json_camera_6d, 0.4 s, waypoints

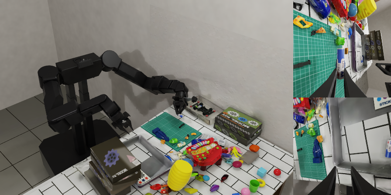R -89 178 1674, 56 73 40, -74 65 -15, 25. L 187 94 1848, -20 87 -46, -48 -49 -73, 12. Base. Camera 1225, 0 -83 -56
{"right": {"position": [-0.089, 0.178, 1.674], "rotation": [0.370, 0.217, -0.903, -0.743, 0.653, -0.147], "gripper": 0.025}, "left": {"position": [0.187, 0.094, 1.848], "rotation": [0.856, -0.075, -0.512, -0.479, -0.490, -0.728], "gripper": 0.012}, "base": [0.000, 0.000, 0.000]}

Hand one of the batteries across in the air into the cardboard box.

{"right": {"position": [-0.101, 0.203, 1.674], "rotation": [0.404, 0.191, -0.895, -0.893, 0.296, -0.340], "gripper": 0.026}, "left": {"position": [0.293, 0.081, 1.885], "rotation": [0.756, -0.126, -0.643, -0.654, -0.102, -0.749], "gripper": 0.005}, "base": [0.000, 0.000, 0.001]}
